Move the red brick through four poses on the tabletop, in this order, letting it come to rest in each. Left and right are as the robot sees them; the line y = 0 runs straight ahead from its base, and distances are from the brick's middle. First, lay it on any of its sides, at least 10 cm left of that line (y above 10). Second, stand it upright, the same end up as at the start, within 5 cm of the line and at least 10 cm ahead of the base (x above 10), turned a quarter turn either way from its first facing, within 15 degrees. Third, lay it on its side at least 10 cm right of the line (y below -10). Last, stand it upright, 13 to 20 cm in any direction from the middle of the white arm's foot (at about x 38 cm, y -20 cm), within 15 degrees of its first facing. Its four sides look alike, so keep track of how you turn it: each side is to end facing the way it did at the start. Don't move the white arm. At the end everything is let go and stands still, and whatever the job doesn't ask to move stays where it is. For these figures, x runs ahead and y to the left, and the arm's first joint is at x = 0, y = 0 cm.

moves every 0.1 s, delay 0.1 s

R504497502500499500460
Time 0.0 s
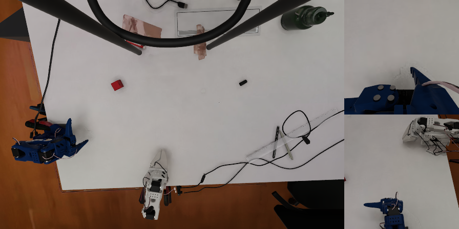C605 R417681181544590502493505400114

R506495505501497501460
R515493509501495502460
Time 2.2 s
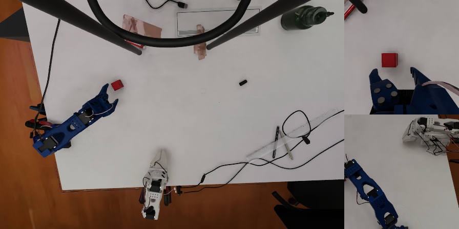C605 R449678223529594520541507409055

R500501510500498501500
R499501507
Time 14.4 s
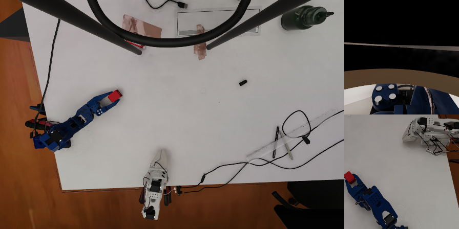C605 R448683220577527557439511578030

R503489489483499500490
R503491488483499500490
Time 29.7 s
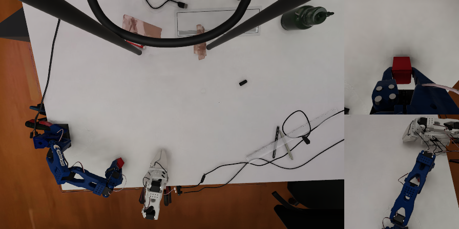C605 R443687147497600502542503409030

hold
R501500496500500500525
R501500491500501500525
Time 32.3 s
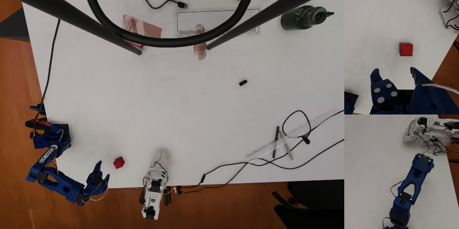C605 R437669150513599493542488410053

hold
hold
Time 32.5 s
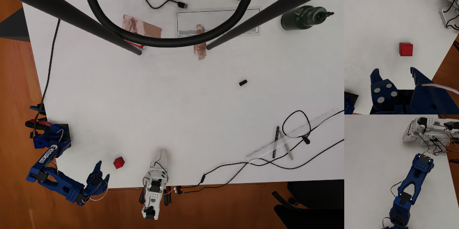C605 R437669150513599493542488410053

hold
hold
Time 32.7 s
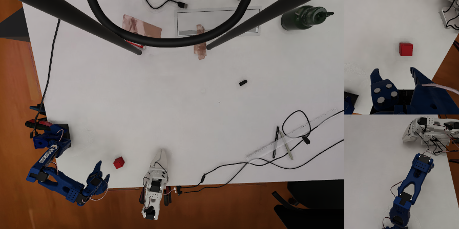C605 R437669150513599493542488410053

done
